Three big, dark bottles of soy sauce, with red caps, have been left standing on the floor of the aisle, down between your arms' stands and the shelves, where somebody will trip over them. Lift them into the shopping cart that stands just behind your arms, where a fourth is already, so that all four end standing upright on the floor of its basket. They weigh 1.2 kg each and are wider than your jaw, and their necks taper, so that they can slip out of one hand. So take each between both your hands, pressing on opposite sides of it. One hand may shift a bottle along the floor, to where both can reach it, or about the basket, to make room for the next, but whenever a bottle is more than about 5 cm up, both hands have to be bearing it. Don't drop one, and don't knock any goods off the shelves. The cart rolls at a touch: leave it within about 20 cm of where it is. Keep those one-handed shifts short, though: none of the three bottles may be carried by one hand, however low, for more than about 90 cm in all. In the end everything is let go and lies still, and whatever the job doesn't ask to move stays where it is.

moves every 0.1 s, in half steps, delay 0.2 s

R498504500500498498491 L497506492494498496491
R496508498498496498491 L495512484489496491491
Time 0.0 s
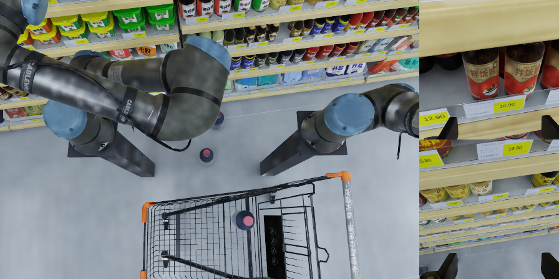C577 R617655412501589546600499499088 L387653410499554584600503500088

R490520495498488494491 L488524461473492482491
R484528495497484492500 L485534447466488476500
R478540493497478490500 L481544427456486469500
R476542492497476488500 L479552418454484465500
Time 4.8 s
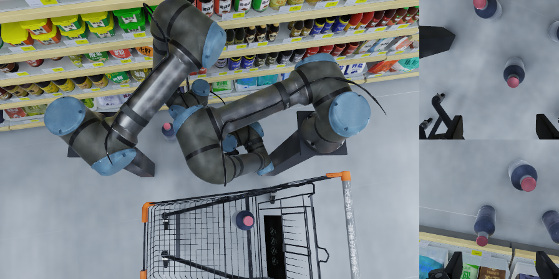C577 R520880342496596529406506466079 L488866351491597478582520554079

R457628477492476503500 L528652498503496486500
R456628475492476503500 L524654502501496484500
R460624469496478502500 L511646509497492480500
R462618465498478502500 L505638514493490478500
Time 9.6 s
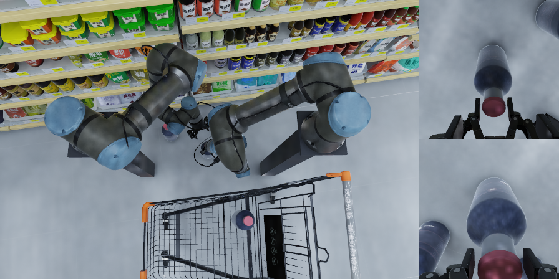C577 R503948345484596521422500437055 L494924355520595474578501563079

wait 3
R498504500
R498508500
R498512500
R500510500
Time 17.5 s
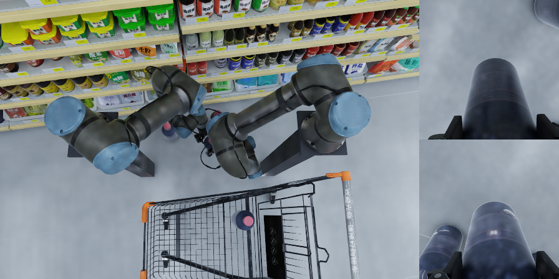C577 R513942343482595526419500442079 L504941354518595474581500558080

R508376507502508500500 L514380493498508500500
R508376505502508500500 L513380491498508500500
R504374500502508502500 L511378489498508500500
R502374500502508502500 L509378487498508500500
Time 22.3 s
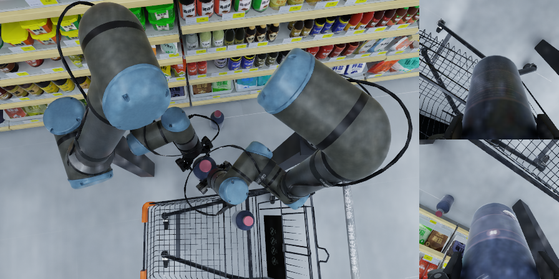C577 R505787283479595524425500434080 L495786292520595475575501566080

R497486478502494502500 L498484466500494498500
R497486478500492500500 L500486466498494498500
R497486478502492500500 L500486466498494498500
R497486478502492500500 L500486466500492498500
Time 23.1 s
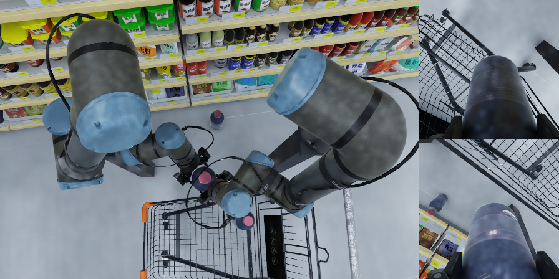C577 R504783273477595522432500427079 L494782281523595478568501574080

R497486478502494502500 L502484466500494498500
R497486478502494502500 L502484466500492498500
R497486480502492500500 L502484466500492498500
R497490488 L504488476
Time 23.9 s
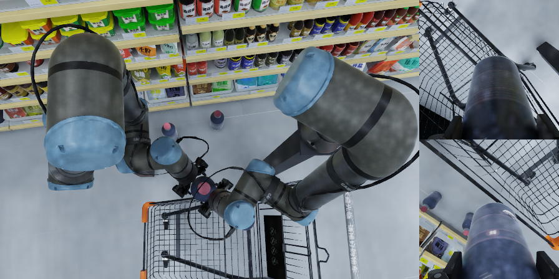C577 R504780264475595520438500421079 L493779271524595480561501579080

R495486478502494502500 L504482464500494498500
R497486478502494502500 L504482466500492498500
R497486478502492502500 L504482466498492498500
R497490488 L506486476
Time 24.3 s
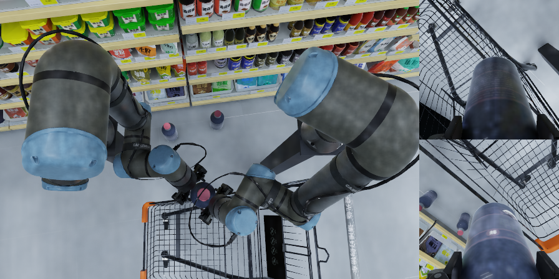C577 R504778259474595518442500419079 L493777266524595481558501582080

R497496488502494502500 L504492474498496498500
R495502486502494502500 L504498472500494498500
R493504478502492502500 L502500464500492498500
R493504478500492502500 L502500464500492498500
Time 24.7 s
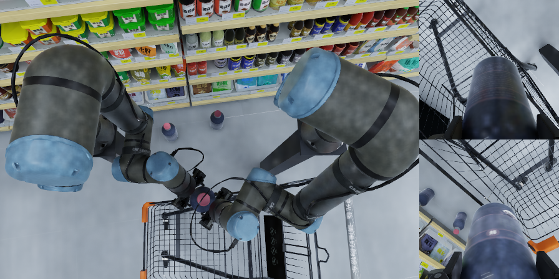C577 R504776255473595517445500416079 L492775261525595482554502584080

R493504478500492502500 L502500464498490498500
R495504478500490504500 L504500464498490498500
R495504480502492502500 L504500464498492498500
R495508480502492502500 L504502466500492498500
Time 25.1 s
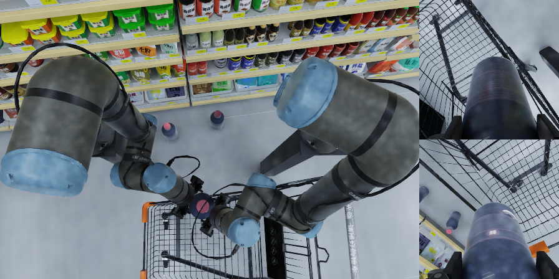C577 R504777250472595515450499413079 L491776256526595484550502587080

R493512482502492502500 L504506466500492498500
R495516482502490502500 L504510468498490498500
R495514482502492502500 L506510468498492498500
R495514482502492502500 L504510466498492498500
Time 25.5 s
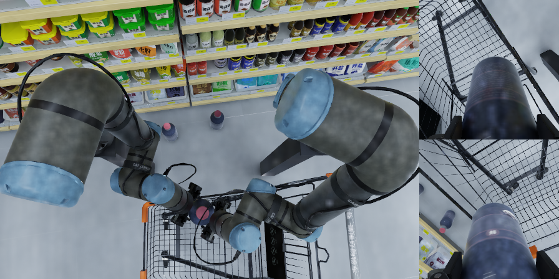C577 R503779245470594514455499411079 L491778250526595485544501590080

R493514482502492502500 L504510466500492498500
R493514482502490502500 L504510466500490498500
R493510490502494502500 L506506476498494498500
R495510492500494504500 L505508478498494498500
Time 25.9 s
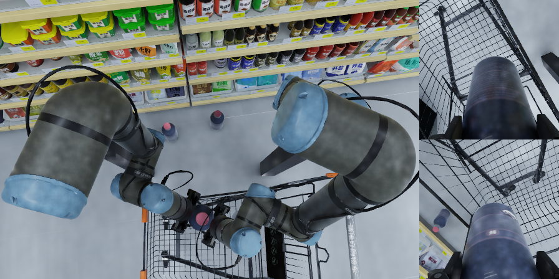C577 R503782241469594512460499408079 L490781245527595487539501592080

R493514491500494504500 L505510478498494496500
R493518486500492502500 L506514470498492498500
R493520486502492502500 L506516470498492498500
R495520484502492502500 L506516468498492498500
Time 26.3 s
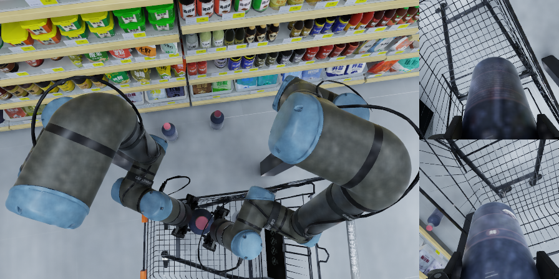C577 R503785237468594510465498406079 L490784241527595488535501594080

R493520484502492504500 L506516470500492496500
R493520484502492502500 L504514470500492498500
R495512492 L505508478
R494514494500496502500 L507508480498494498500
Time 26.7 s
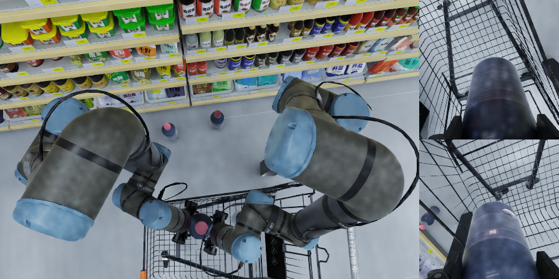C577 R503788234467594509470499405079 L490787237528596490530501595080

R494516494500496502500 L507512478498494498500
R493524488500494502500 L506520474498492498500
R495524488502492502500 L508520472498492498500
R495524488502492502500 L508520472498492496500
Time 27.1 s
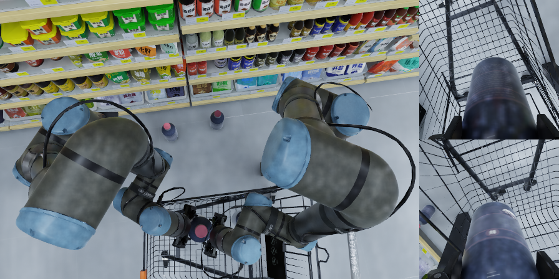C577 R502791231467594508473498404079 L489790234527596491527501596080

R495522488502492502500 L508518472498492496500
R493522488500492502500 L506518472498492498500
R492514493 L507510480
R492516493500496502500 L507512480498496498500
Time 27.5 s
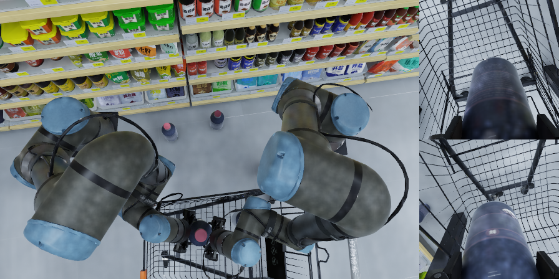C577 R502796228467594506478499402079 L489795230528596493522501598080

R494518494502496502500 L507514480498494496500
R493524490502494504500 L508520476498492496500
R493524491502492504500 L508520476498492498500
R493526491500492502500 L508520476498492498500
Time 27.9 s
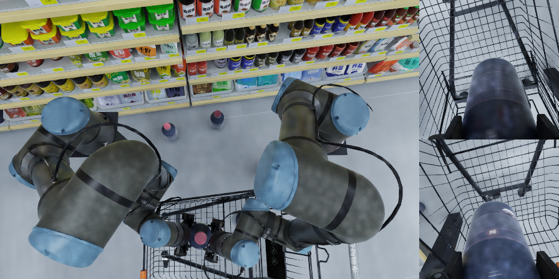C577 R502799225466594505482498402079 L489798227528596493518501598080

R493526490500492502500 L508522474498492498500
R493524490500494502500 L508520474498492498500
R494516496 L509512483
R492516497502496502500 L509512485500494498500
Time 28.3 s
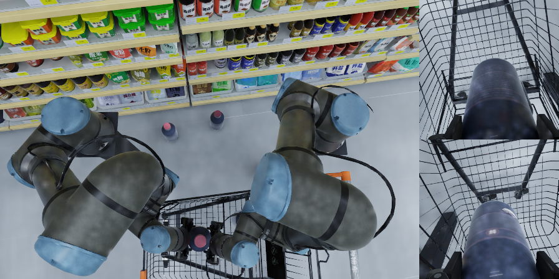C577 R502804223466594502487498401079 L488803223528596495513502599080

R492520497502496502500 L509516485498494496500
R492526493502494502500 L507522478498492496500
R493526491500494504500 L509522479498492496500
R493526491500492504500 L510522477498492498500
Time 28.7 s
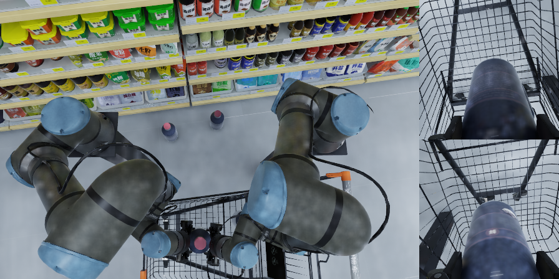C577 R502808221466594502491499400079 L488807221528596496510501600080

R492526493500494502500 L509522479498492498500
R492526493502494502500 L509522479498494498500
R493526491502494502500 L509522479498492498500
R492528493500494504500 L509524481498492498500
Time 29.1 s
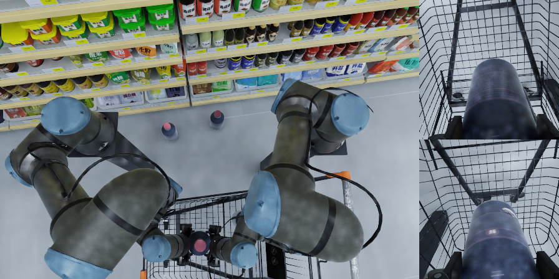C577 R502813218465594500495498400079 L488812218528596497505502600080

R492528495500494504500 L509524481498492498500
R492528495500494502500 L509524483500492498500
R490526495502494502500 L507524482500492498500
R490526493500494502500 L507524480498492496500
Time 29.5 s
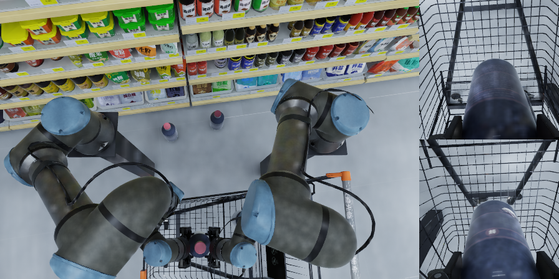C577 R501819216465594498500498400079 L488818215527596499500501600080

R492528493500494504500 L509524483498494496500
R492528493500494502500 L509524481498494498500
R492528495500494502500 L511524483498494498500
R492528495500494502500 L509526485498492498500
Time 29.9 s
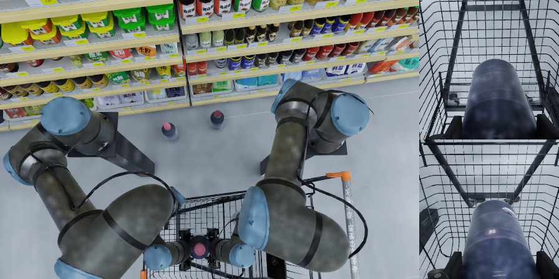C577 R501824214465593497504498400079 L487823213528596500496501600080

R492528497500494504500 L509526485498492496500
R490526495500494502500 L509524485500492496500
R490528495500494502500 L511526485500492498500
R490528495500494502500 L509526485498494498500
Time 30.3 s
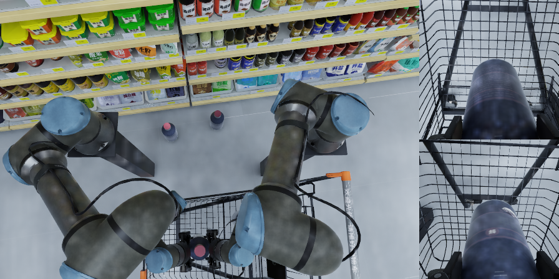C577 R501829213465593495509498400079 L487828211528596501492501600080

R492528497 L511526487498494498500
R492526497500496502500 L511524485498492496500
R492528497500494502500 L511526487498492496500
R490528497500494502500 L511526487498492496500
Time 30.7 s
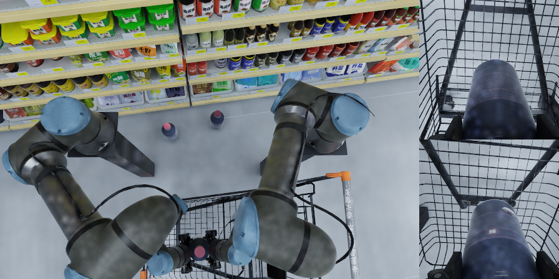C577 R501835212465593494513498401079 L487834209527596502488501599080

R490528499500494504500 L509526489498494498500
R490528497500494502500 L511526487500492498500
R490528497500494502500 L511526489500492498500
R490528497 L511526489498492496500
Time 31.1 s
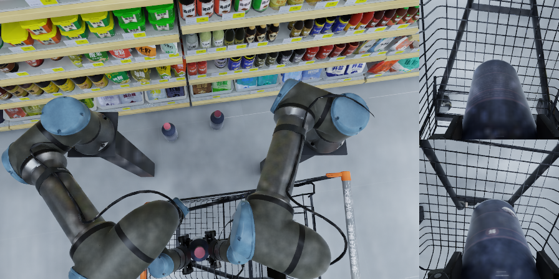C577 R501842211465593492518498402079 L487841207527596504483501598080

R492528499500496504500 L511526491498494496500
R492528499500496504500 L511526491498494496500
R492528499500494502500 L513526491500494496500
R490528499500494502500 L511526491498492498500
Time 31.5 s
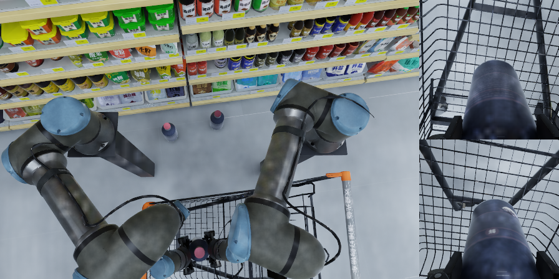C577 R500847210465593491522498402079 L487846206527596505479501598080

R490528499 L511526491498492498500
R490524501500496502500 L510524493498494498500
R492516501 L512516495
R492514503500496502500 L512514495500496496500
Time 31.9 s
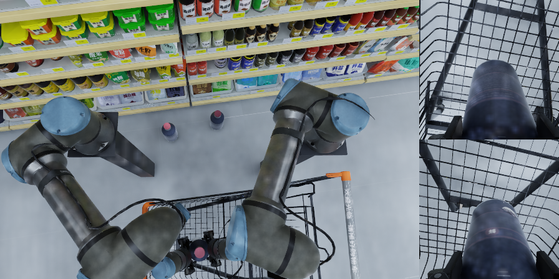C577 R500852209466593490525498403079 L487851205526596505475501597080

R490514501 L510512495
R490516501498496504500 L510514495500494496500
R490514501 L510512497
R492512501 L512510495
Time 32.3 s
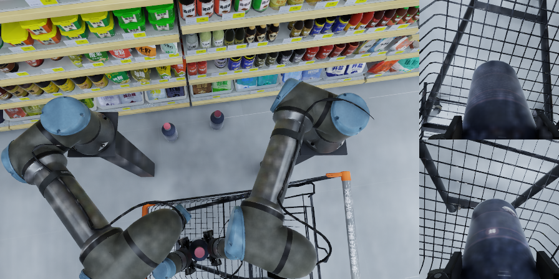C577 R500856209466594489528499404079 L487855205527596506473501596080

R492510503500500502500 L512510497498498498500
R492508501 L512508497498496496500
R492508503500498502500 L512508497
R492506501 L512506495
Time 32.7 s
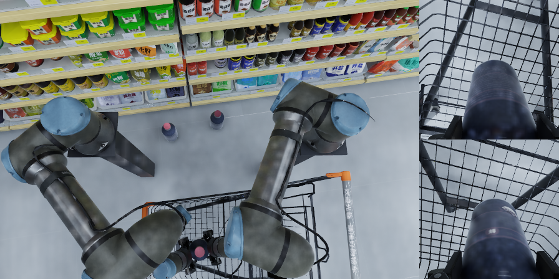C577 R500859209466593488529498404079 L487858204527596507472501596080

R492506501 L512504497
R490504501 L510502497498498498500
R490504501500500502500 L510502497
R492502501 L512500495
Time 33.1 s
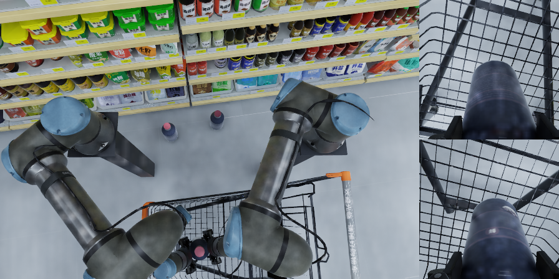C577 R500861210467593488530498405079 L487860204527596507471501596080

R492502501 L512500497500496496500
R492502501 L512500497
R492502501500500502500 L512500497
R492502503 L512500497
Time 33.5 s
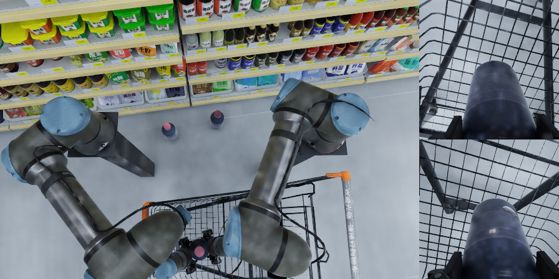C577 R500862209467594488531498405079 L487862204527596508469501595080

R492502501 L512500497
R492502501498500502500 L512500497
R492502501 L512500497
R492500501 L512498497498498498500
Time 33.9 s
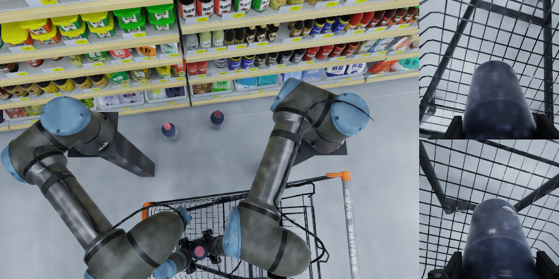C577 R500863210467594488532499405079 L487863204527596508469501595080

R492500501500500502500 L512500497
R492502501 L512500497
R492502501 L512500497
R490498501 L512496497
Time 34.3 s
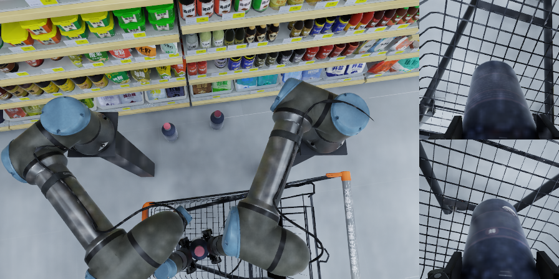C577 R500864209467594487532498405079 L487863204526596508469501595080

R492496501 L512494497
R492496501 L512494497
R492496501 L512494497
R492496501 L512494497
R492496501 L512494497
R492496501 L512494497
R492496501 L512494497
R492496501 L512494497
R492496501 L512494497
R492496501 L512494497
R492496501 L512494497
R500498504 L502498498
R510500507 L490500499
R515480509 L484480497
R521460511 L480458495
